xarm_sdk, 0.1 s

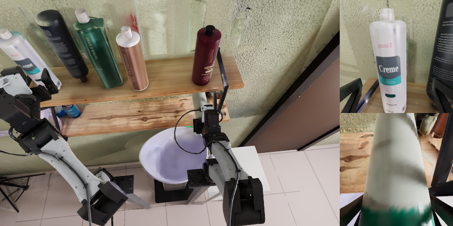R 260 -234 68, 73 -3 -68, -2 -100 2, 72. L 279 380 448, 97 23 7, 23 -97 -4, 98. Camera -159 -43 884, 51 -3 -86, -9 -100 -2
right.set_servo_cartesian([260.4, -233.8, 68.0, 178.5, -47.2, 0.0])
right.set_gripper_position(627)
left.set_servo_cartesian([279.2, 380.4, 448.0, -26.8, -85.3, -139.7])
left.set_gripper_position(849)

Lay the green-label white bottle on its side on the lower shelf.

right.set_servo_cartesian([259.8, -235.7, 65.3, 179.4, -47.7, -2.1])
right.set_gripper_position(277)
left.set_servo_cartesian([286.6, 396.7, 420.5, -187.5, -89.3, 23.5])
left.set_gripper_position(847)
